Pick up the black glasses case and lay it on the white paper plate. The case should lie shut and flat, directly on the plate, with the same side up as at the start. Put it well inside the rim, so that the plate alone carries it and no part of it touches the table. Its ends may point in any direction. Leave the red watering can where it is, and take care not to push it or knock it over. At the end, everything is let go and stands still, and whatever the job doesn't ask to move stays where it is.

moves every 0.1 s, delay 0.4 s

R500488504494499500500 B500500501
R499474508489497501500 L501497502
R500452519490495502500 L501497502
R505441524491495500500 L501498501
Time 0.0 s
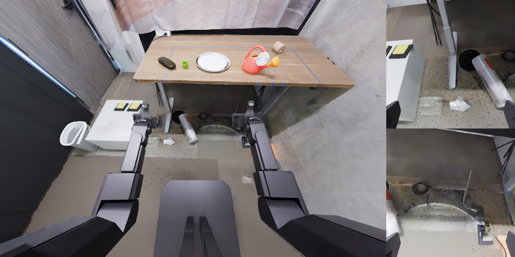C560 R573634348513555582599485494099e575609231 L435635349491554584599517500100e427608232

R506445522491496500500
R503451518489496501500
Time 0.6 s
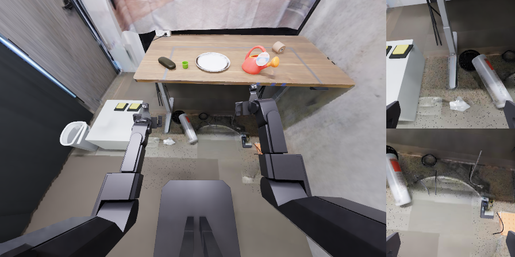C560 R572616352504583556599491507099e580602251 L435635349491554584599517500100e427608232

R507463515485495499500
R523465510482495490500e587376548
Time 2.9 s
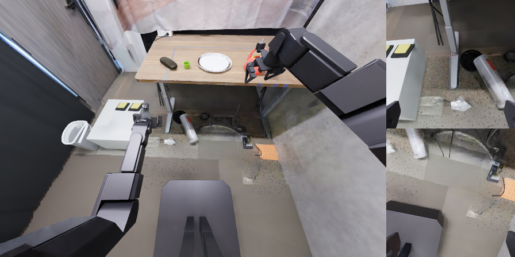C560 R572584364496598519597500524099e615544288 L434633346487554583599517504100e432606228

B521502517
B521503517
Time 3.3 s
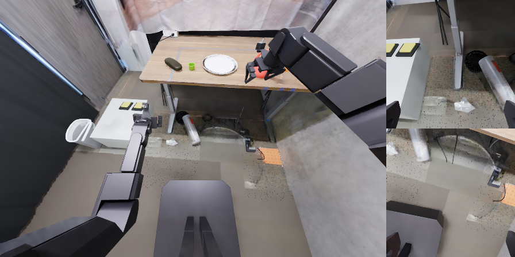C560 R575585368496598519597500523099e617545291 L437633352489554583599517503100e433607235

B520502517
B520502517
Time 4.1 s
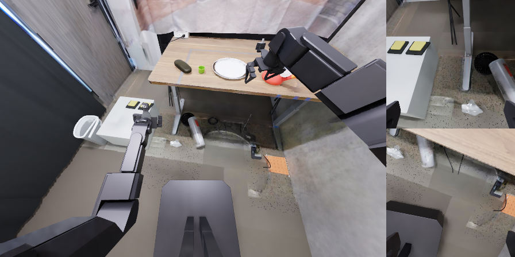C559 R574583368496598519598500522099e616543291 L436631353489554583599517502100e431605235

B521503517
B521503517
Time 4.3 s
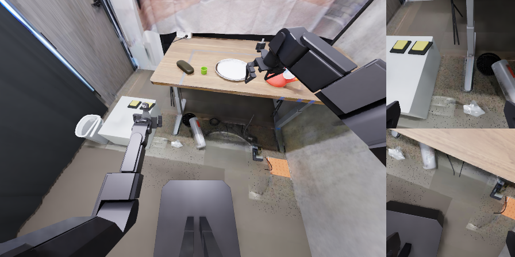C560 R572584368496598519597500523099e615544291 L434633352488554583599517503100e431606234

B521503517
B521502517
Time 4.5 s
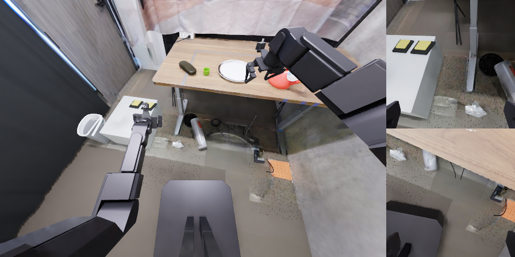C559 R571583369496598519597500524099e615543292 L434631351487554583599517504100e431605233

B521502517
B521502517
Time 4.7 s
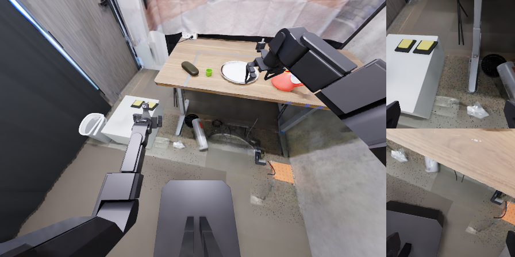C560 R570586365496598519597500523099e613547288 L433635348488554583599517503100e429608231

B521502517
B521502517
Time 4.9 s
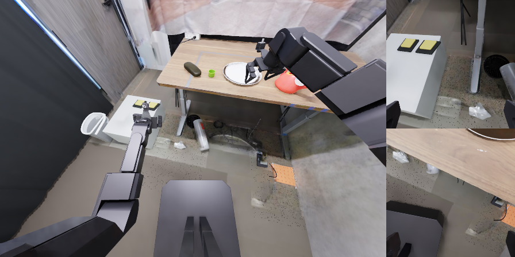C561 R572585369496598519598500522099e614545292 L434633354489554583599517502100e429607236

B521502517
B521502517
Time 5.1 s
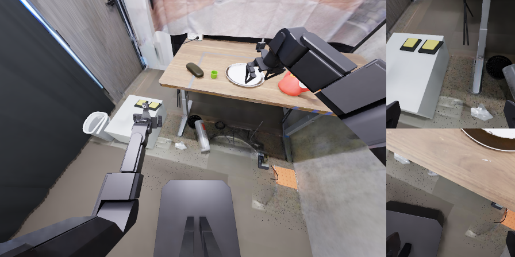C560 R571584367496598519597500523099e614544290 L433632351488554583599517503100e429606233

B521502517
B521502517
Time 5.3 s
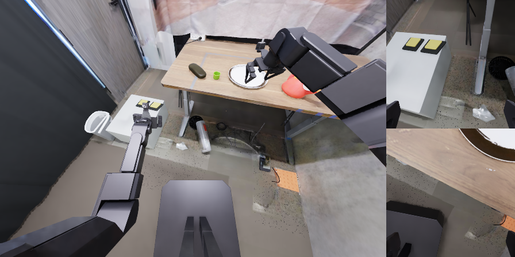C560 R573583366496598519597500523099e616544289 L436632349489554583599517503100e431605232

B521502517
B521502517
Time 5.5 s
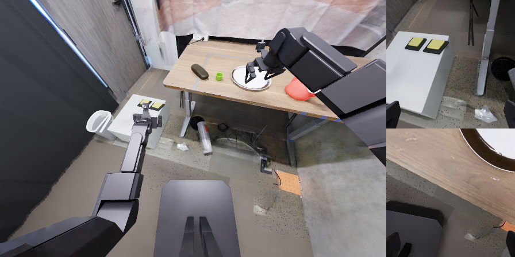C559 R570582368496598519597500524099e613542291 L432631350488554583599517504100e429604233

B521502517
B521502517
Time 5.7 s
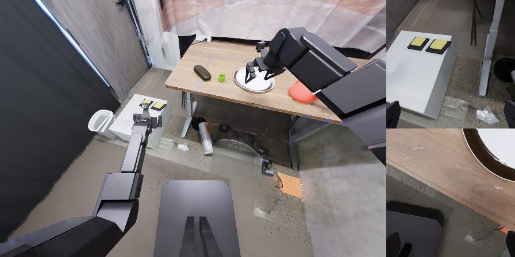C560 R570582369496598519597500523099e613542292 L432630352488554583599517504100e429604234

B521502517
B521502517
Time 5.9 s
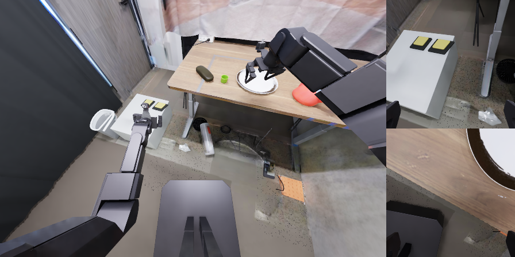C560 R570584364496598519597500523099e613544287 L433632348489554583599517503100e428606230

B521502517
B521502517
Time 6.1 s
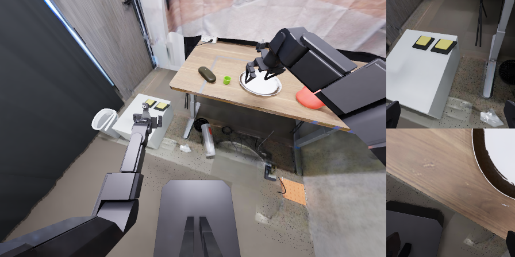C560 R571585368496598519597500524099e615545292 L433633350487554583599517504100e431607232

B521502517
B521502517
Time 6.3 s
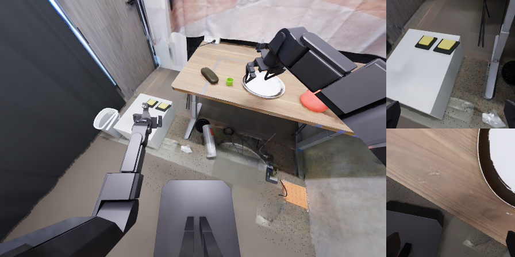C560 R571583368496598519597500524099e615543292 L434631350487554583599517504100e432605232

B521502517
B520502517
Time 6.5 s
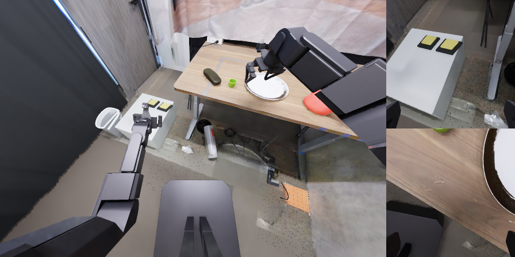C560 R570584367496598519597500523099e612544290 L432632350488554583599517503100e428606233

B520502517
B521502517
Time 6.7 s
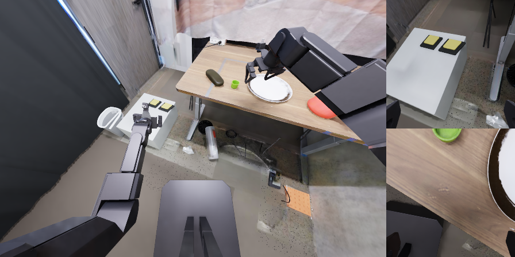C560 R570584365496598519597500523099e612544288 L432632349488554583599517503100e428606231

B521502517
B521502517
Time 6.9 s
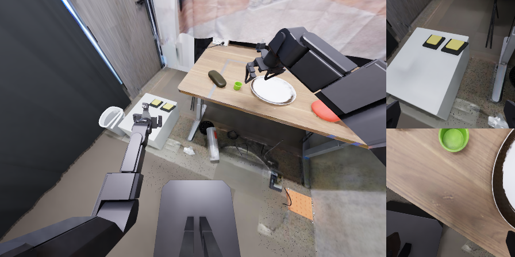C560 R574585367496598519597500523099e617545290 L437633350488554583599517503100e433606233

B521502517
B521502517
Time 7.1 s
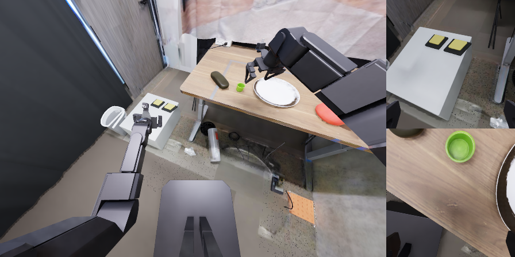C560 R570583363496598519598500522099e612543286 L432632348489554583599517502100e427605231

B521502517
B521502517
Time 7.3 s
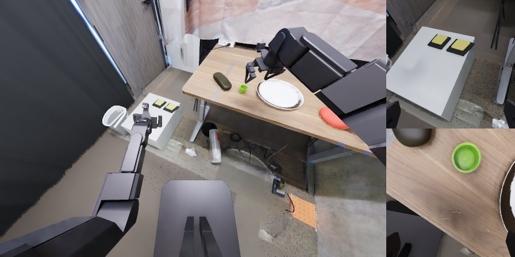C560 R575584370496598519597500522099e618544293 L438633354489554583599517503100e433606237

B521502517
B521502517
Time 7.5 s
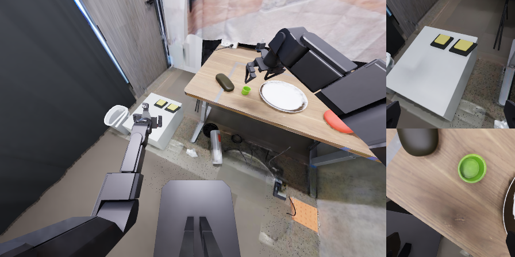C560 R572583368496598519597500524099e615543292 L434631350487554583599517504100e432605232

B521501517
B521501517
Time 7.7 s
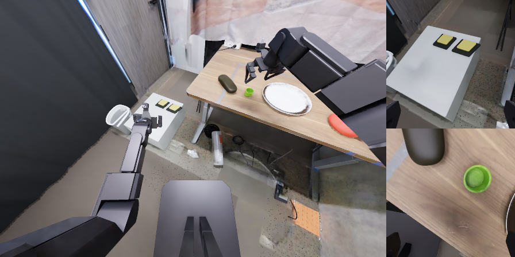C560 R575587369496598519597500523099e617547292 L437635353489554583599517503100e433609235

B521501517
B521502517
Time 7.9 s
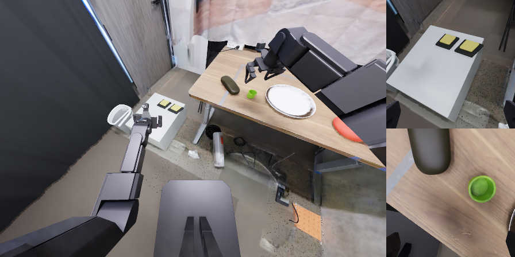C561 R573585366496598519597500524099e616545289 L435634348487554583599517504100e433607230

B521502517
B521502517
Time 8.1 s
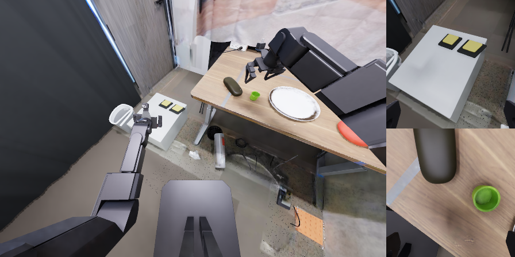C560 R571584366496598519597500523099e614545289 L434633349488554583599517503100e430606232

B521502517
B521502517
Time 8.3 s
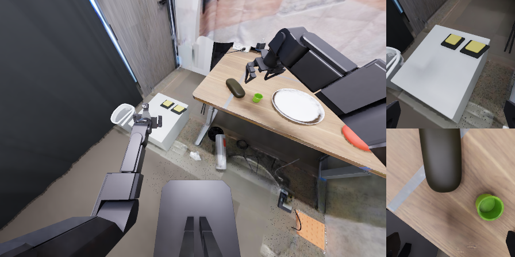C561 R574585366496598519598500521099e616545288 L436633352490554584599517501100e430607234

B516501512
B511501507
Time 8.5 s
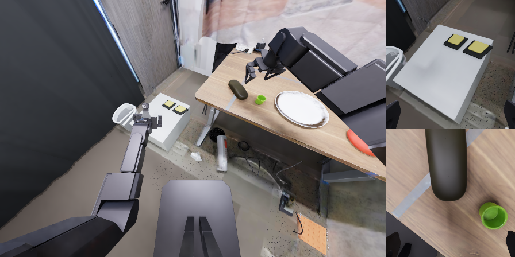C560 R572584367496598519597500523099e615545290 L435633351488554583599517503100e431606233

B506500504
hold
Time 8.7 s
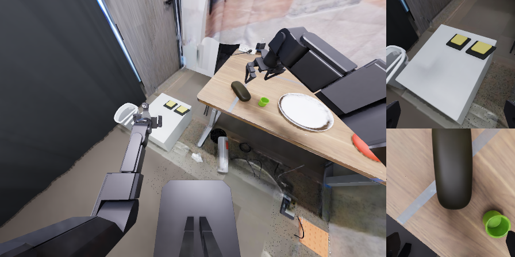C560 R573586363496598519597500523099e616546286 L436635346488554583599517503100e432608228

hold
hold
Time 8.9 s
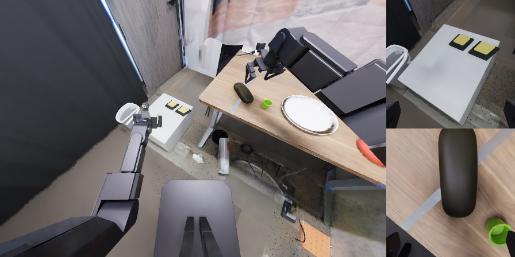C560 R574586362496598519597500523099e617546284 L436635346489554583599517503100e432608228

R501510505501499500500
R502519511
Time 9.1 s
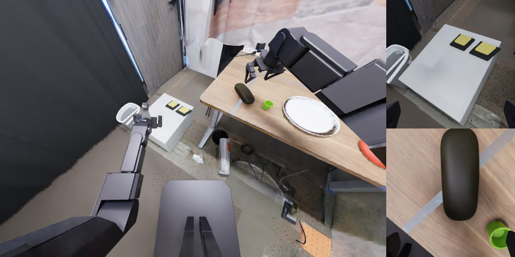C561 R573584359496598519597500522099e615545282 L435633343489554583599517502100e430606225

R504530513498499500500
R502535512e491496510
R501530509e493492509
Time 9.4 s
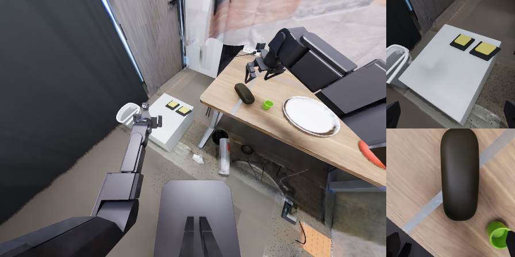C561 R573585361495597522597499524099e615545282 L435633343489554583599517502100e430606225

R507521507499500497500
R503511510
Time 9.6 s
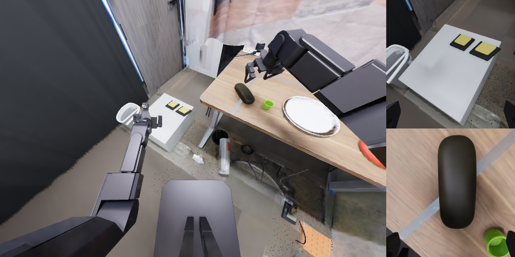C561 R573589363495597522597499525099e614545283 L435633343489554583599517502100e430606225

R499511507
R498511505
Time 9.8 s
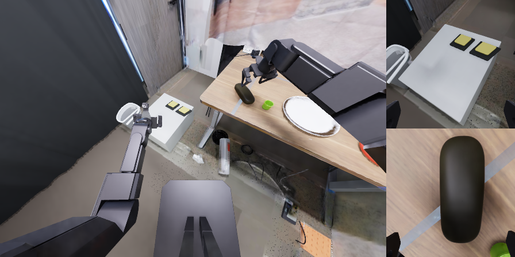C561 R573597363495598519597500525099e612545284 L435633343489554583599517502100e430606225

R499510503e496494505
R500509503e497492505
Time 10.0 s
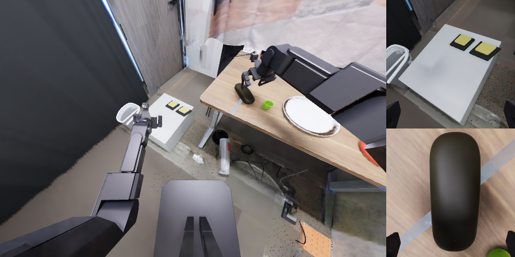C561 R575599365495598520597499525099e611544285 L435633343489554583599517502100e430606225

R503506503
R503504505
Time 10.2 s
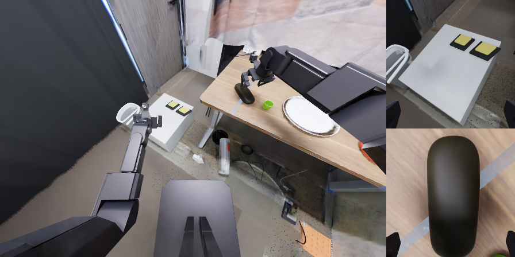C561 R574600367495598521597500526099e610545285 L435633343489554583599517502100e430606225

R500506504
R498505503
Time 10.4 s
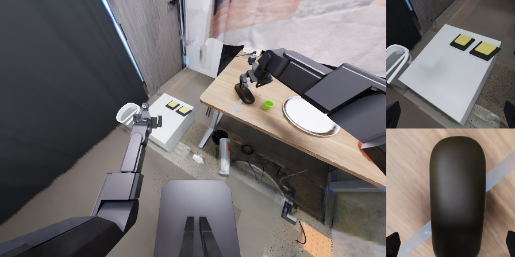C561 R573604366495598519596500526099e610544286 L435633343489554583599517502100e430606225

R497504501
R498502501
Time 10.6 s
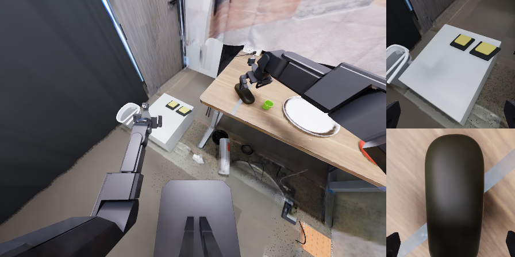C561 R575604367495598520597500525099e610543287 L435633343489554583599517502100e430606225

R498501501e499496502
hold
